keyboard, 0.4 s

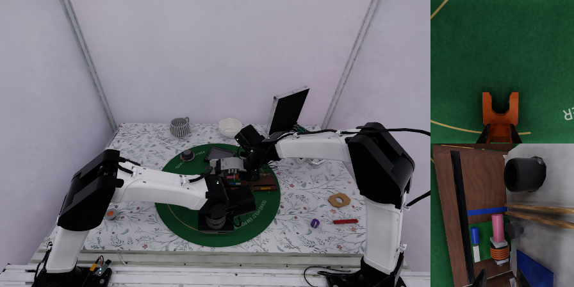R 96 591 516, -26 89 36, 1 -38 93, 28. L -1 628 327, 0 97 26, 100 0 -1, 17. Camera 655, 0 65 76, 100 0 0

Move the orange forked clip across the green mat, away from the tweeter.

R> x1 L> a2 f5 x7
